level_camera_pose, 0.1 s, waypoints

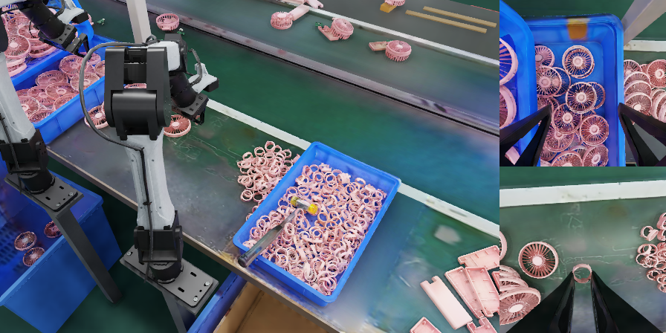R -141 683 775, 21 95 23, 80 -3 -60, 25. L -519 625 1011, 22 92 34, 86 -1 -51, 97. Camera 775, 0 75 66, 100 0 0
R465671444521595523580497440025 L370656503522592534586499449097

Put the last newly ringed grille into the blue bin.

R457671450509597523596498471014 L370656503522591534586498449098
